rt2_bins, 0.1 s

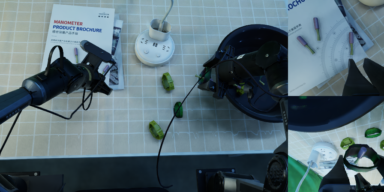R 293 -240 151, 18 39 -90, -95 29 -7, 61. L 307 73 83, 33 -21 -92, -54 -84 0, 23. Camera 5 -1 851, 31 -8 -95, -1 -100 9

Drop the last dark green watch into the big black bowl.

0 132 109 128 128 128 115 126 128 128 128 128 128 128 196
